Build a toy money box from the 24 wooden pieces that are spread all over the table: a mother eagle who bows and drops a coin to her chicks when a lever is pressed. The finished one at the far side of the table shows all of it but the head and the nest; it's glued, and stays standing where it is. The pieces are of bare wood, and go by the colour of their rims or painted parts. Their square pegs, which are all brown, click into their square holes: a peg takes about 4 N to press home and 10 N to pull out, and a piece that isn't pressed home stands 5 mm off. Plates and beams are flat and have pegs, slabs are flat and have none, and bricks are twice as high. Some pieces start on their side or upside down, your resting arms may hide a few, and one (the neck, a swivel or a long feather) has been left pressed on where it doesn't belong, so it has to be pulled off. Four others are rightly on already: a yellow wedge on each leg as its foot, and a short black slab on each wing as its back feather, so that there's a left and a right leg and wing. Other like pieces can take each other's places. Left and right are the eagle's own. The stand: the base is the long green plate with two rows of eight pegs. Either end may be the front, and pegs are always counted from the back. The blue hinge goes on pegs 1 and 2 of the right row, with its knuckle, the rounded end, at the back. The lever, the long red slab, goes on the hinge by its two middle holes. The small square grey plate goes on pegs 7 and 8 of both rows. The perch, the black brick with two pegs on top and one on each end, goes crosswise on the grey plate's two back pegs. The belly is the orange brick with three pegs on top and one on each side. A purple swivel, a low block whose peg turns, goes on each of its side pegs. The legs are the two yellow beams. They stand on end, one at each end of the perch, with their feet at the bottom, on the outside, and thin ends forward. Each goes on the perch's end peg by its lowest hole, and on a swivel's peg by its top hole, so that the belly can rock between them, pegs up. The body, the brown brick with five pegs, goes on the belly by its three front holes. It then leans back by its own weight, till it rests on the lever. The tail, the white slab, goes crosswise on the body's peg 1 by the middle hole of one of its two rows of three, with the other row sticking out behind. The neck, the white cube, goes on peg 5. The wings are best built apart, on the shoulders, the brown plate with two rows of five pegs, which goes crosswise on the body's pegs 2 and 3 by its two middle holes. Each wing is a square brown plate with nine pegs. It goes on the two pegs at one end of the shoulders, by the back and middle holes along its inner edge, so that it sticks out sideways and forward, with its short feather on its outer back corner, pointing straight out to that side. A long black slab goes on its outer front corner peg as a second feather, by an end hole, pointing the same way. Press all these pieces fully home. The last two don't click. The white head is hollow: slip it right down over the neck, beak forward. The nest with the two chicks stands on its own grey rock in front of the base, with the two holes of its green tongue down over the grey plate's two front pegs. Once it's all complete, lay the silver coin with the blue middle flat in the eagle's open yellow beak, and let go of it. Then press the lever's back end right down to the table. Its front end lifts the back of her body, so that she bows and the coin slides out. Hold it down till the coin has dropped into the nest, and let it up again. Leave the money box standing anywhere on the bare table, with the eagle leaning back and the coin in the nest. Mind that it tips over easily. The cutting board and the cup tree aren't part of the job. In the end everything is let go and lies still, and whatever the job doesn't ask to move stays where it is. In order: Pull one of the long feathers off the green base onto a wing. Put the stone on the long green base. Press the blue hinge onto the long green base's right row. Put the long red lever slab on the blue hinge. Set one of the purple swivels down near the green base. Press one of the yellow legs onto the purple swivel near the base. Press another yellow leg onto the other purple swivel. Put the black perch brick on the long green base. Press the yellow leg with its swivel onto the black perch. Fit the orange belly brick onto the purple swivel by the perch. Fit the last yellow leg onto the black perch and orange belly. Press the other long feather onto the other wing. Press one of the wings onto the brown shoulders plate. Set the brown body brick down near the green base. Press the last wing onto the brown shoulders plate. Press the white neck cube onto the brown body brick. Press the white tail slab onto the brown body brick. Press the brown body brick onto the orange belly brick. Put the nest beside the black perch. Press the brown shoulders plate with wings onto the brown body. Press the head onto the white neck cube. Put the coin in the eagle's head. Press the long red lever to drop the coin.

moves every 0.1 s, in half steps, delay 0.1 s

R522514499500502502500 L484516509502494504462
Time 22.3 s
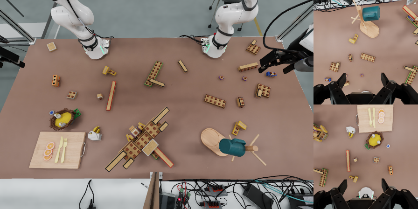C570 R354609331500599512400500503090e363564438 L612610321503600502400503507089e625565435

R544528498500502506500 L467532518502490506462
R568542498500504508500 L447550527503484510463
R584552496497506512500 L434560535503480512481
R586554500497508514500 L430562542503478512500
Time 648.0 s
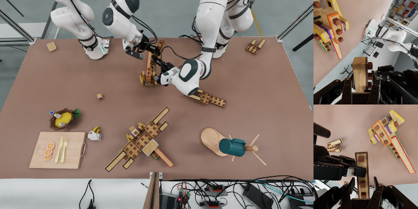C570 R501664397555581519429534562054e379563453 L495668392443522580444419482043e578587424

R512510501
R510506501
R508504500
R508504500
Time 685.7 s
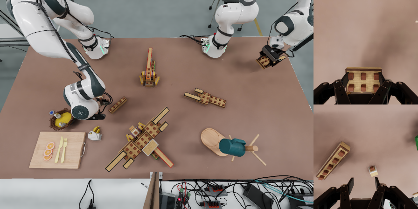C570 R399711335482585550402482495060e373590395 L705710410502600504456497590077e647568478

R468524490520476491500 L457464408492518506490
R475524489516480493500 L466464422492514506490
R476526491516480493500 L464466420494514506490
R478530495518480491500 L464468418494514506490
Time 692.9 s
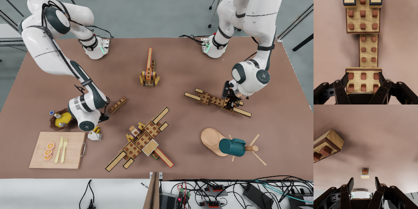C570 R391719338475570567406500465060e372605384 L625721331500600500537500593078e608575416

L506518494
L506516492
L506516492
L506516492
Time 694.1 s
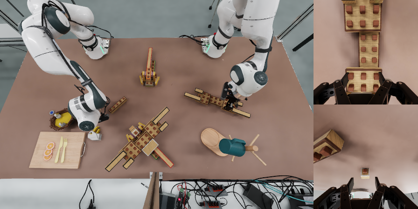C570 R391719338475570566406500465060e372605384 L626724330502600500537500593078e606577414

hold
L500498504
L500498504
L498498504
L498498504
L498498504
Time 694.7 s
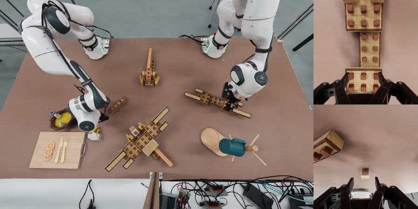C570 R391720338475570566406500465060e372605384 L626723330501600500537500593078e606577414

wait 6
L498500500500498502490
L498502502
L498504500
L498504500
L498504500
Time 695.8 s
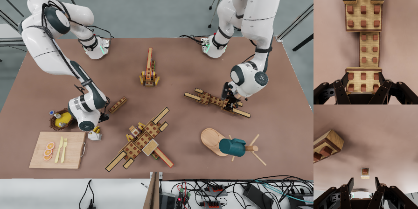C570 R391720338475570566406500465060e372605384 L626724330501600500537499593078e606577414

L498504500
L498504500
L500504500
hold
hold
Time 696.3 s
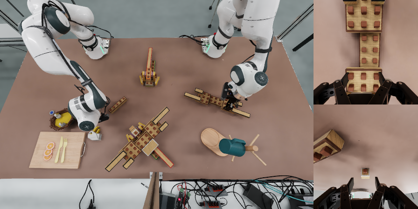C570 R391720338475570567406500465060e372605384 L625724331500600500536499593078e607577414

L502502498
L500504498
L500506498
L500508498
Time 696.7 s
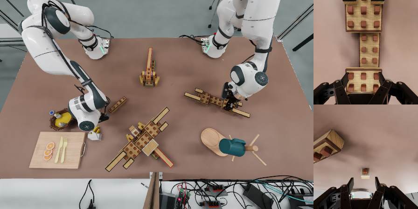C570 R391720338475570567406500465060e372605384 L625724331500600501536500593078e607577414

L502510498
L504512498
L506514500
L508516502
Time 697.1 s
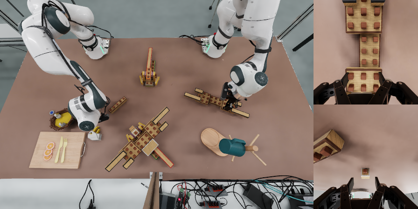C570 R391720338475570567406500465060e372605384 L624724331499600501536500593078e607577414

L508516500
L508516500
L508516500
L508516500
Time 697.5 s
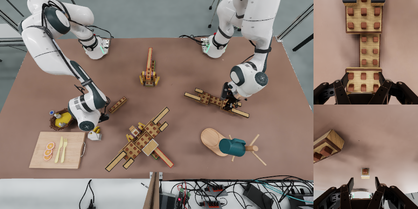C570 R391720338475570567406500465060e372605384 L624725331499600501536500593078e607577413

L508516502
L508516502
L508516502
L508516502
L506512498
L506508494
L508508492
L510508493
L512508495
L514508497
L512508501
L510508503
L506508504
L504508506
L502508506
L500508506
L498508502
L496508500
L496508498
L498508494
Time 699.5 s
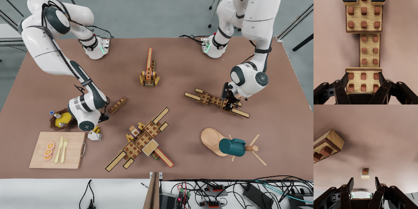C570 R391720338475570567406500465060e371605384 L625725331498600500536500593078e607577413

L504508494
L508508492
L514508495
L518508497
L518508501
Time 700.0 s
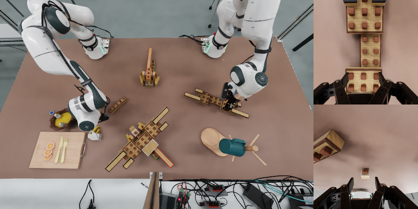C570 R391720338475570567406500465060e371605384 L624725330498600500537500593078e607577413

L516508503
L512508507
L507508510
L503508512
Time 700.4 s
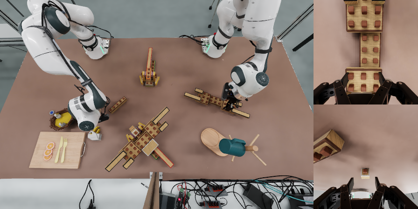C570 R391720338475570567406500465060e371605384 L625725330498600500536500593078e607577413

L499508512
L495508510
L494508508
L492508504
L492508498
L498510500
L502510504
L504510504
L504510504
L504510504
L504510504
L504510504
L504510504
L504510504
L504510504
L504510504
L502506502
L502504502500500498490
L502498500
L500494500500500500490
L500488500
L500484500
L502478500498500496490
L504472500498500492490
L504472500498500492490
L502474502
L500478504
L502480506
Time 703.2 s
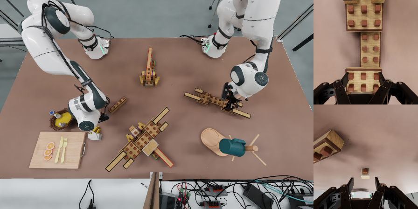C570 R391720338475570567406500465060e371605384 L625724330501600500538500593078e607577414

L502482506
L500484506
L497488510
L497494512
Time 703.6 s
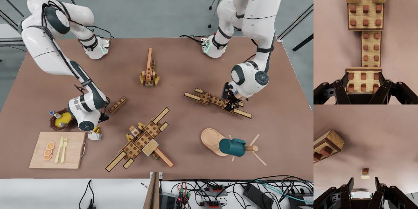C570 R391720338475570567406500465060e371605384 L626722329503600499537500593078e607576415

L497498512
L500502508
hold
hold
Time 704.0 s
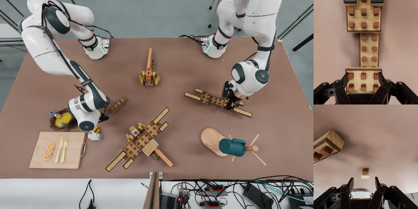C570 R391720338475570567406500465060e371605384 L626721331502600499536500593078e608575416

hold
L500500496
L500500496
L500500496
L500500496
L500500496
L500500496
L500500496
L500500496
L500500496
L500500496
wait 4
L502504500
L502508500
L502512500
L502516498
L502520498
L502520498
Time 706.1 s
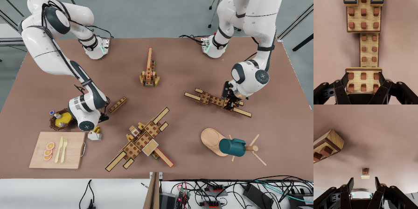C570 R391720338475570567406500465060e371605384 L625721331502600500537499593078e608575416

L502520496
L502518494
L502518492
L501514490
